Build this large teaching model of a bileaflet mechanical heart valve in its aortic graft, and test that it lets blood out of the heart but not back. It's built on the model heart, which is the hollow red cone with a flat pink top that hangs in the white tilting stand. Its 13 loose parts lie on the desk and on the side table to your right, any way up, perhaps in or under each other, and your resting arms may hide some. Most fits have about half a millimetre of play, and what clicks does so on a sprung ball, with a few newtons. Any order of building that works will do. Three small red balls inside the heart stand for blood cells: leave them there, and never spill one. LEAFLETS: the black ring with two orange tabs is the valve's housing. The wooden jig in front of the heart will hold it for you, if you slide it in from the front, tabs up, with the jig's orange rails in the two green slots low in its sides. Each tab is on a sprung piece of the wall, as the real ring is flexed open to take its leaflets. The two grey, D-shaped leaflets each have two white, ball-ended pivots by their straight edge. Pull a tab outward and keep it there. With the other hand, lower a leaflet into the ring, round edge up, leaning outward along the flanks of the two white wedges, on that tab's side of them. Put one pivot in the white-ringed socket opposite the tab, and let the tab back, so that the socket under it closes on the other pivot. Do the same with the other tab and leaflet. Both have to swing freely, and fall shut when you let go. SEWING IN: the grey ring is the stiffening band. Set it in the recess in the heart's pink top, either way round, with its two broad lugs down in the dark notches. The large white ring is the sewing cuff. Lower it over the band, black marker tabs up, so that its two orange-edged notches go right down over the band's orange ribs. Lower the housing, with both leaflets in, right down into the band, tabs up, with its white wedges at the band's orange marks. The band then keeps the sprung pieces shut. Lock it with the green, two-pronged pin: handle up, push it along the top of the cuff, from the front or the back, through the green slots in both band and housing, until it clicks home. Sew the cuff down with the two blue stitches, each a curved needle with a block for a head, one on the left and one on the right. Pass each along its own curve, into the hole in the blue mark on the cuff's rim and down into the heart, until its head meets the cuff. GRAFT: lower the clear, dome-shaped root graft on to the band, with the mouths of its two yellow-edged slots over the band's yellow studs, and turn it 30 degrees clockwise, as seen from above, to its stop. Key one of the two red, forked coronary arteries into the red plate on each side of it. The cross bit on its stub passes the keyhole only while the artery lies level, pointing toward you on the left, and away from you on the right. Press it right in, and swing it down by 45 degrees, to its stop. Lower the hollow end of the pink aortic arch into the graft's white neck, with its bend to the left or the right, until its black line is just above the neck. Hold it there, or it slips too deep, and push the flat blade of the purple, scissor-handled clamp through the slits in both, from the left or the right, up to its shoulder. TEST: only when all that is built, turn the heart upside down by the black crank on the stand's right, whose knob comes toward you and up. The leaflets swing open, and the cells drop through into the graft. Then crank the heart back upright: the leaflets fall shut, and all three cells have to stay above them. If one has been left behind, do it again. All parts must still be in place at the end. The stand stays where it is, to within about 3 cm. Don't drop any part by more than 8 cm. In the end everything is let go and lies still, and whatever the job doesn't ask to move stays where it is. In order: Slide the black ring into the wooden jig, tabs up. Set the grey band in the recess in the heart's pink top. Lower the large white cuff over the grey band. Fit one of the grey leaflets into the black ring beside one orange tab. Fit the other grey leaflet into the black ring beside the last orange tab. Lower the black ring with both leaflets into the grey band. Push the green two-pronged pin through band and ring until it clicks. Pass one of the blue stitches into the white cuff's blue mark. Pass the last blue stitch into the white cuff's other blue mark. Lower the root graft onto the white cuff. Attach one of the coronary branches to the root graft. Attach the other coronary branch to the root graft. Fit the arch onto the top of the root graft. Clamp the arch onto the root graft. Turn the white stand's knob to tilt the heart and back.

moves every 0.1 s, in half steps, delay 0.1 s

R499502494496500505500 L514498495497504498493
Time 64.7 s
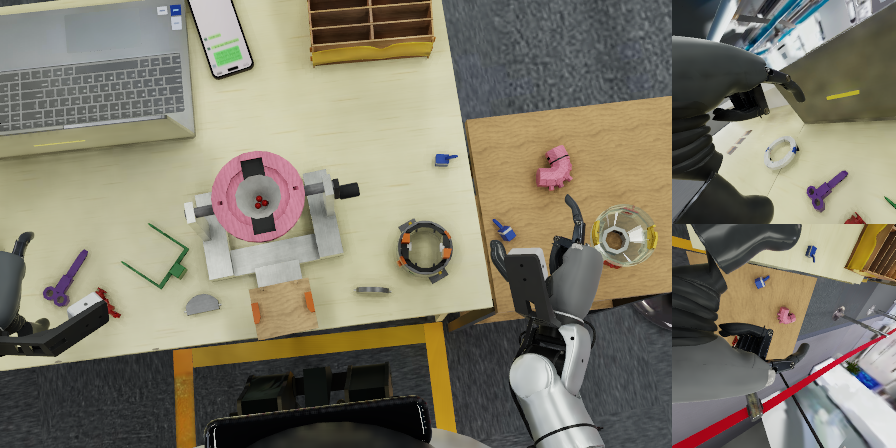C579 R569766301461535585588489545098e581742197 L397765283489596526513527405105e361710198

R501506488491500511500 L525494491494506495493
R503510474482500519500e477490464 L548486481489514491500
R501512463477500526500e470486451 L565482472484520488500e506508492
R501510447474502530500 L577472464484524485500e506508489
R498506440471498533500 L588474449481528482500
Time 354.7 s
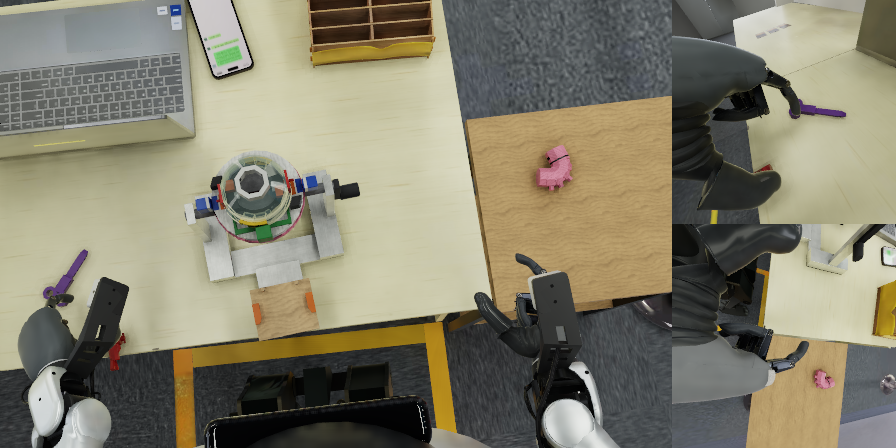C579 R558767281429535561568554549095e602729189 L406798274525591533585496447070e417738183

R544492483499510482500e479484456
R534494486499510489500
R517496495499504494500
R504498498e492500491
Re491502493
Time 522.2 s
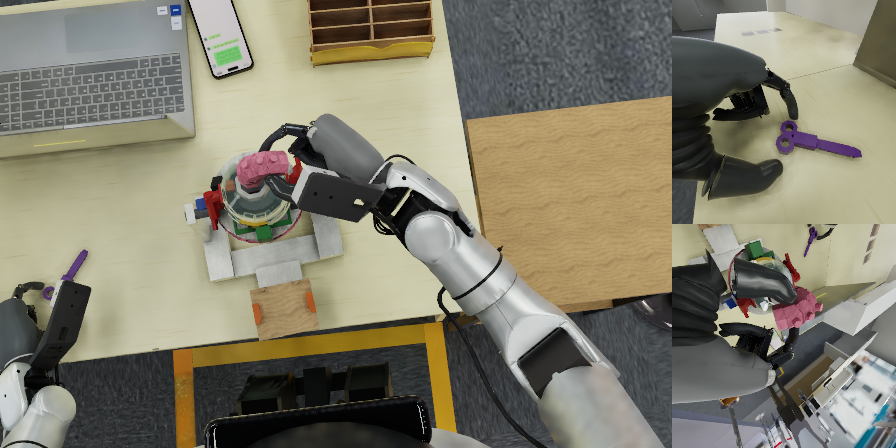C579 R480730312404528491489495599025e568741250 L390807281525584548582508443051e401739199

L507502501
hold
hold
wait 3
L500502500
hold
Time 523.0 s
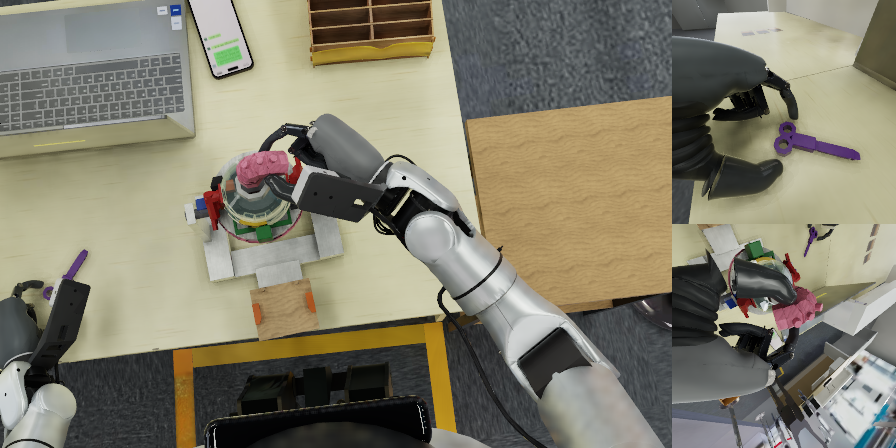C579 R480730312404528491489495599025e568741250 L390807281525584548582507444051e404739199

L500502503e520506503
Le525506504
L508506499
L504506498
L498504499
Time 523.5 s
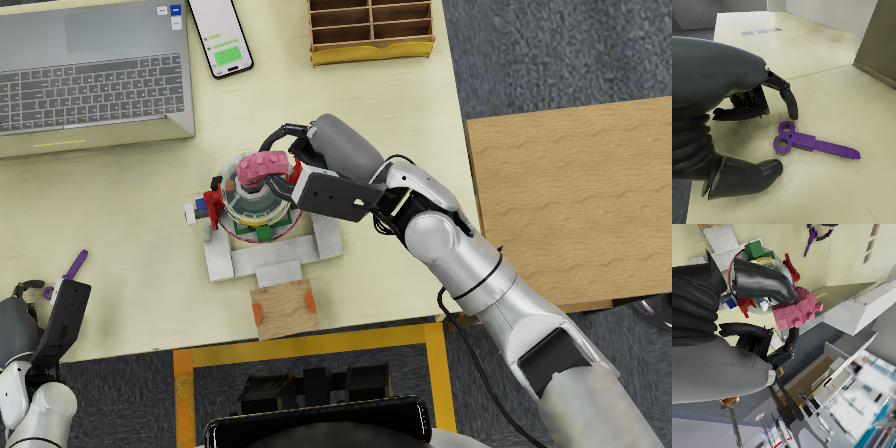C579 R480730312404528491489495599025e568741250 L390808281525584548582508444051e406740200

L500500500
hold
L501498498
hold
hold
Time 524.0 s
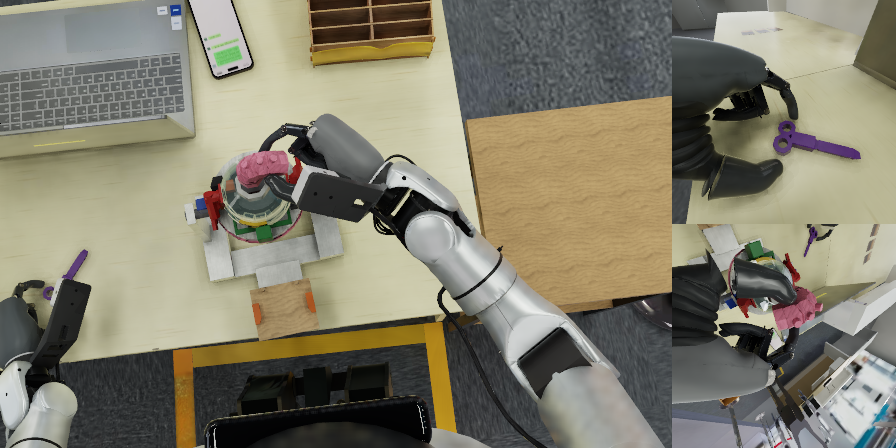C579 R480730312404528491489495599025e568741250 L390807281525584549582507444051e406740200

hold
hold
L498502499500502500460
L500502500500502500460
L498502499500500500468
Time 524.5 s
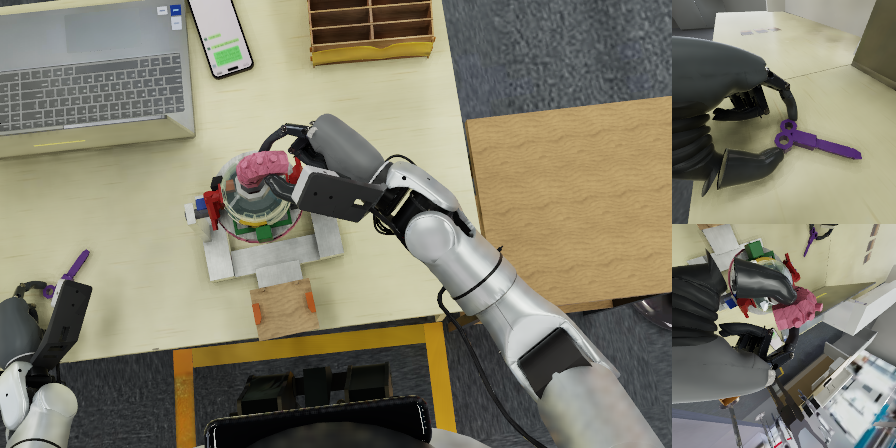C579 R480730312404528491489495599025e568741250 L391807281526584549582508443031e406740199

L497502498500498500476
L498506496497498500487
L499508494
L499508494
L499508494
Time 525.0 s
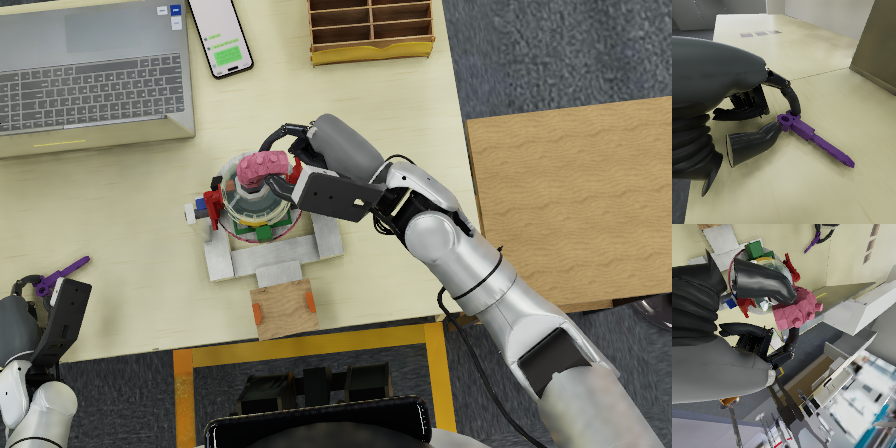C579 R480730312404528491489495599025e568741250 L390807282525583550582509443005e406740200

L499508494
L499508494
L499508494
L499508494
L501508493
L501508493
L501508493
L501508493
L501508493
L501508493
L501508493
L501508493
L501508493
L501508493
L501508493
L501508493498500499521
L501508493498500499521
L501510493497500498508
L502512491
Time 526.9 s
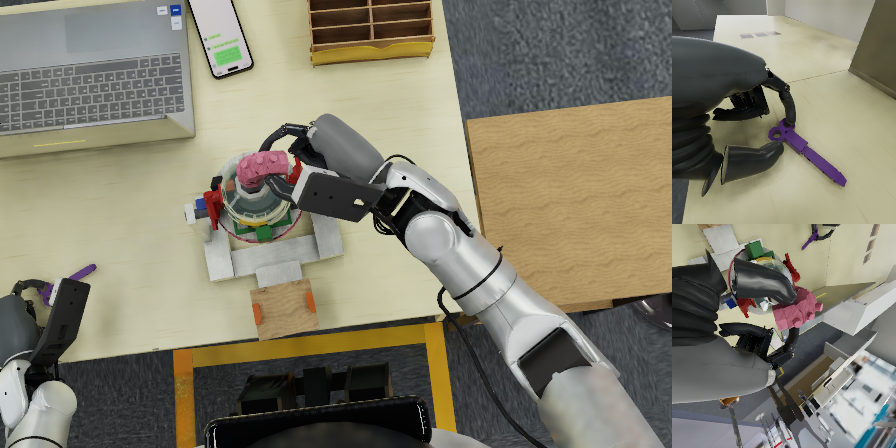C579 R480730312404528491489495599025e568741250 L390806282525583551582510444024e406740200

L502510491
L502510491
L502510491496500499523
L503510490496500499523
L503510490496500499512
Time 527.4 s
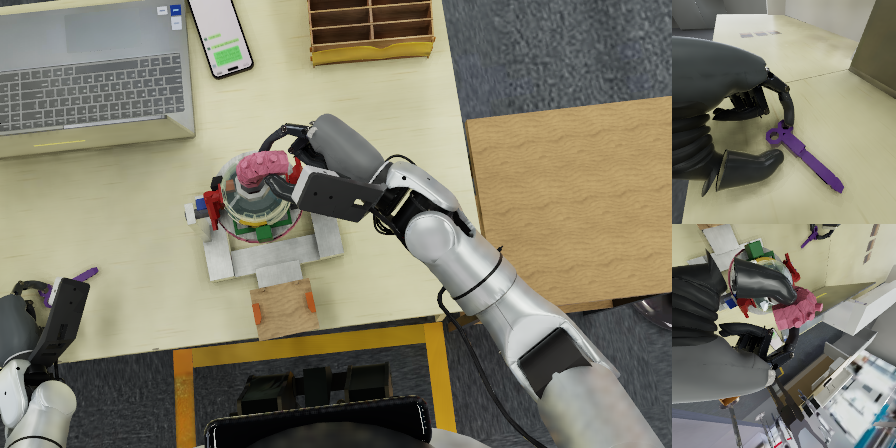C579 R480730312404528491489495599025e568741250 L390806282525583550582510444037e406740200

L502510491
L502510491
L502510491
L502510491
L500506490496500499519
L500502487496500499519
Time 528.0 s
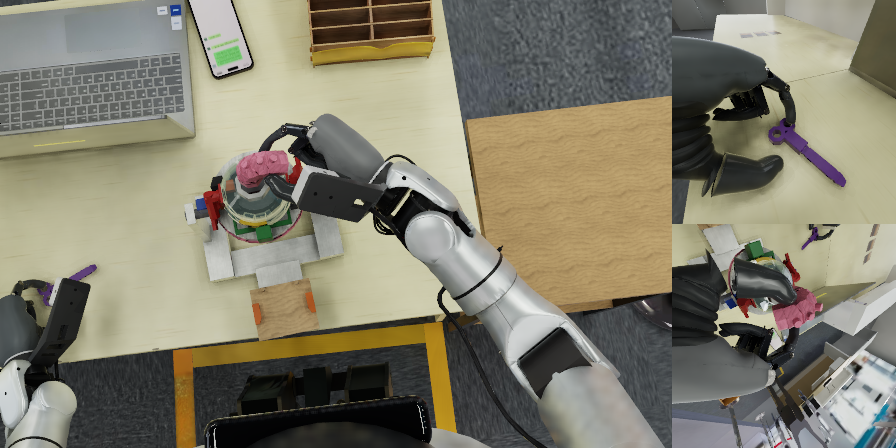C579 R480730312404528491489495599025e568741250 L390806282525583550582509444047e406740199

L492486478494500498510
L485468473
L485464473497500500500e499492446
L487472475e503494457
L500488484
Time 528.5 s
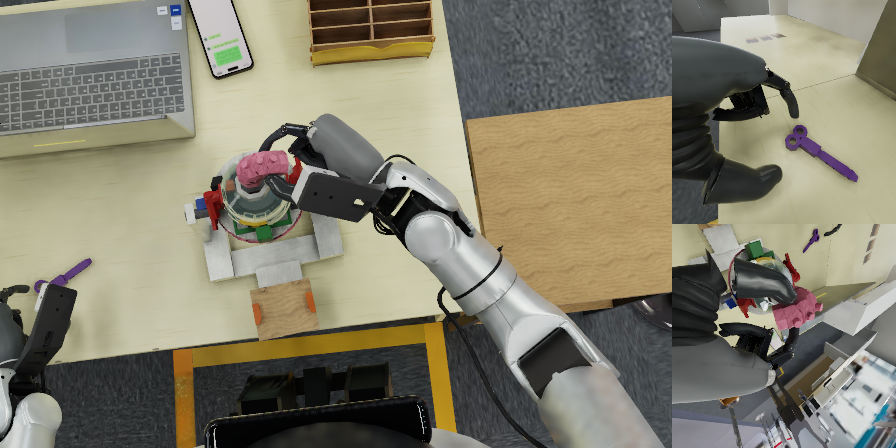C579 R480730312404528491489495599025e568741250 L387800278525584547583507444059e405738191

L501498493
hold
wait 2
L497498508499508502500
L497498513497516500500
L490498520495530503500
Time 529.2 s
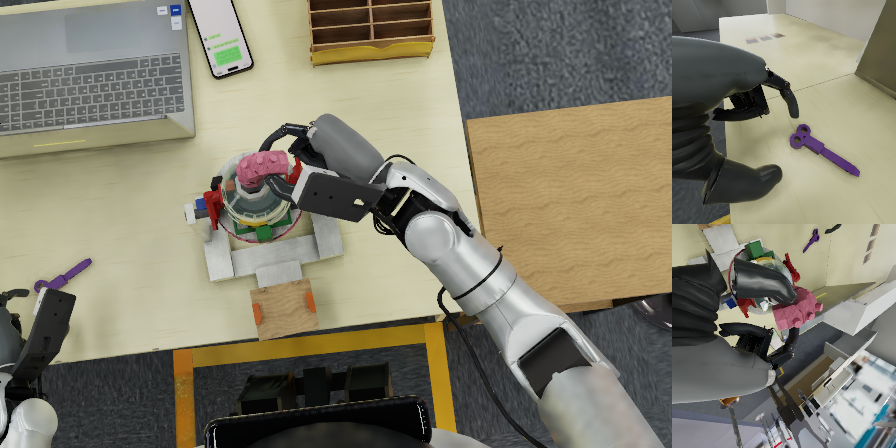C579 R480730312404528491489495599025e568741250 L388800277528585545580505441059e403738189

L481498524493540505500
L468492521492536507500
L465490516492530507500
L471492508495522503500
L476494504498514503500
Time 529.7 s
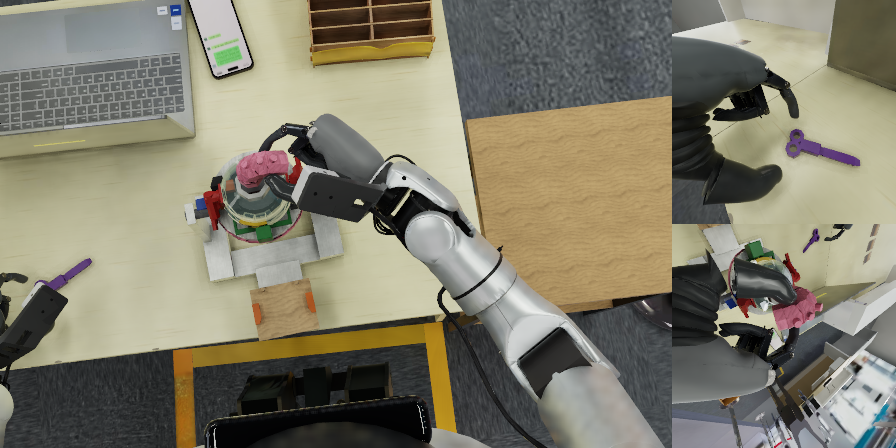C579 R480730312404528491489495599025e568741250 L384799280537588529559502420059e392735194

L488498503498506503500
L495500503
hold
hold
hold
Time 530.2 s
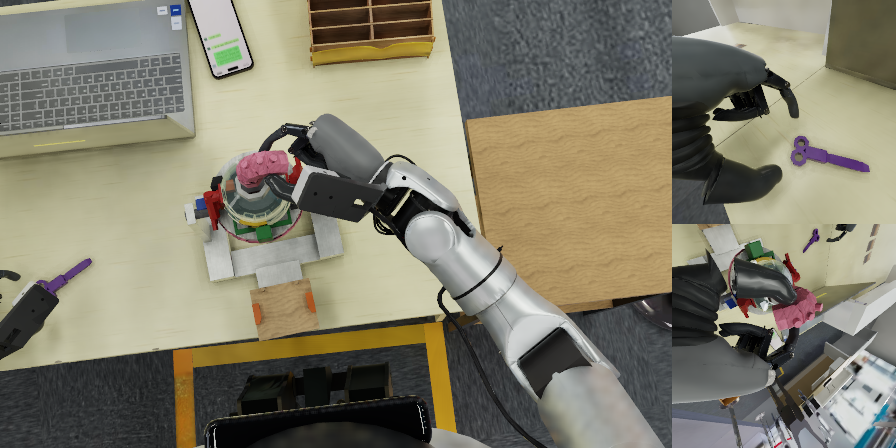C579 R480730312404528491489495599025e568741250 L382799281537589527556502417059e390734197

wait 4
L505510504504500501496
L512520507508502503500
L519524512509502502500
L517522514509500502500
L513518513507500501500
L513514510
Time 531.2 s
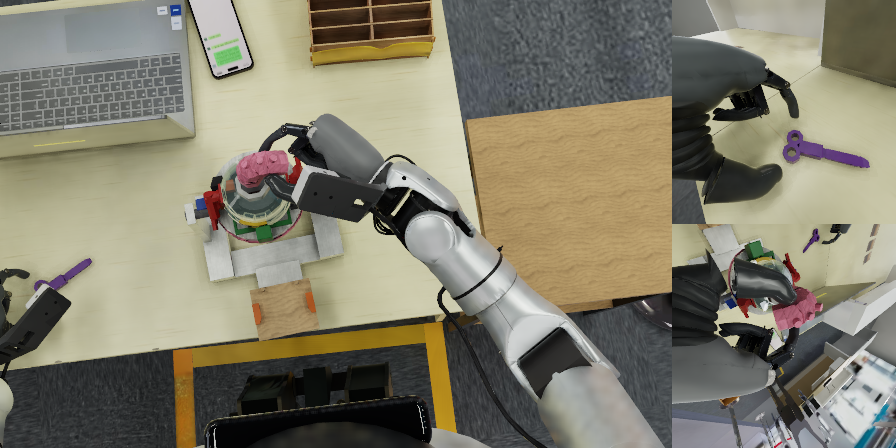C579 R480730312404528491489495599025e568741250 L384804282534589531555508417058e393736202

L508512509504500501493
L509510507504500501493
L508506506
L505500504
hold
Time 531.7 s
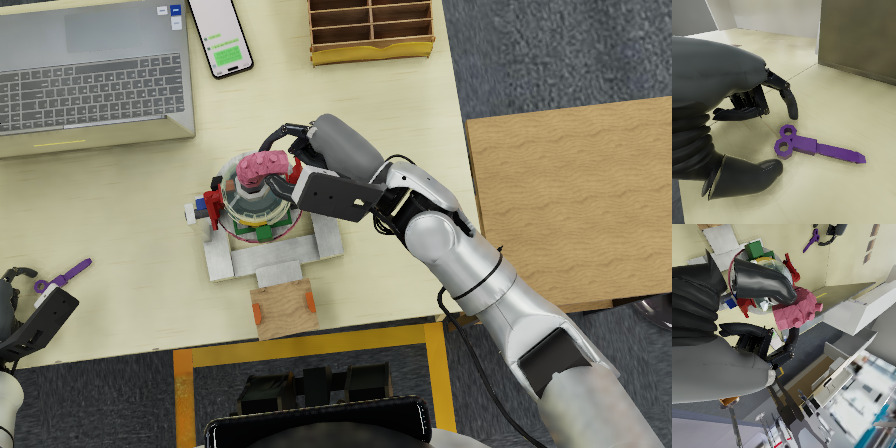C579 R480730312404528491489495599025e568741250 L385807283534588533555510417051e395737206

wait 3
L503502500
hold
L502504501
hold
L502502501
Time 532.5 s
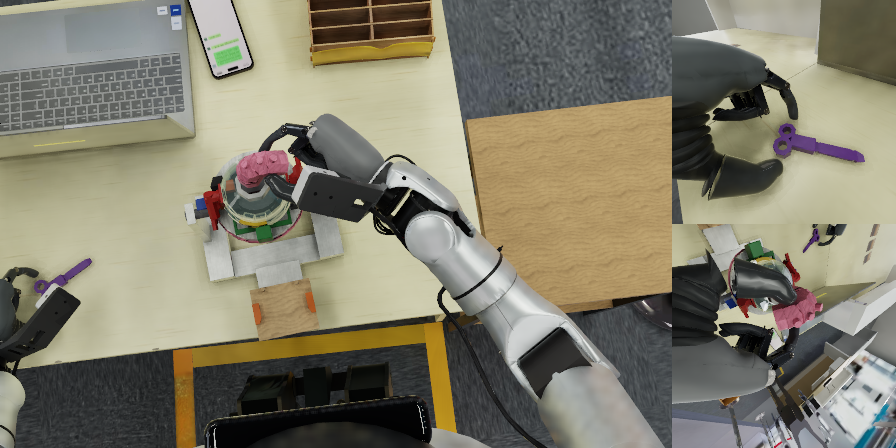C579 R480730312404528491489495599025e568741250 L385807283534588534555510417051e395737206

L500504500
L500504500
hold
L502502501
L502504501
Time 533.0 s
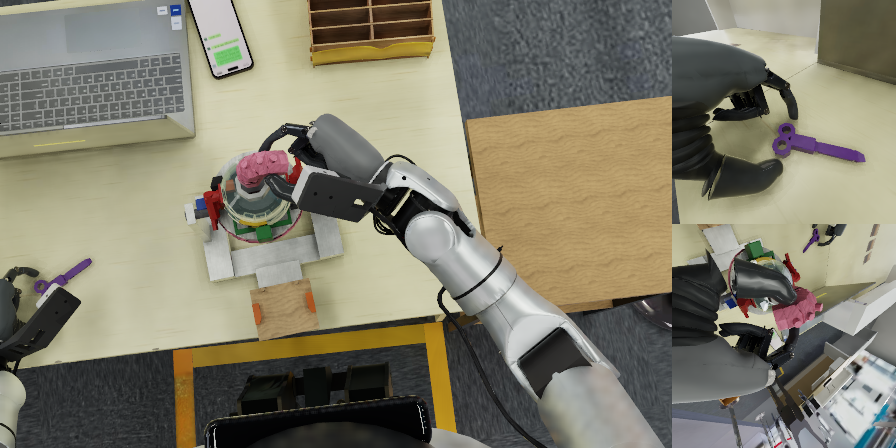C579 R480730312404528491489495599025e568741250 L385807283534588534555510417051e395737207

L502504501
L500500500
hold
hold
hold
